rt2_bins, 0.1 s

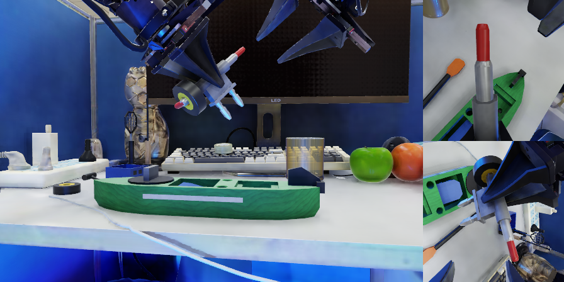R 392 -98 219, 16 73 -66, 27 61 74, 39. L 382 -17 171, 29 -70 -65, -85 -51 16, 15. Camera -33 -16 111, 100 0 -4, 0 -100 0

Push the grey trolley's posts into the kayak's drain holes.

0 127 128 119 131 143 114 107 123 143 132 122 120 130 255
